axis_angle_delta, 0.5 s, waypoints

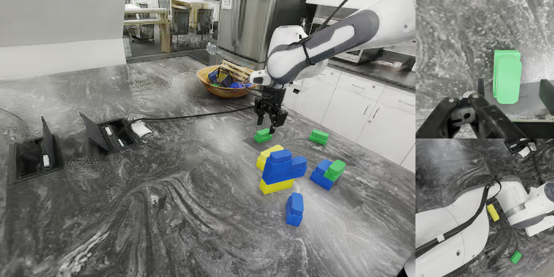R 575 -159 55, -1 1 -100, -89 45 1, 64. Camera 379 578 497, 43 -70 -57, -83 -55 5

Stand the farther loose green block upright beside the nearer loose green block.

position: 0.2 0.0 -4.0; rotation: -0.78 -0.26 -0.57 0.7; gripper: 2.4
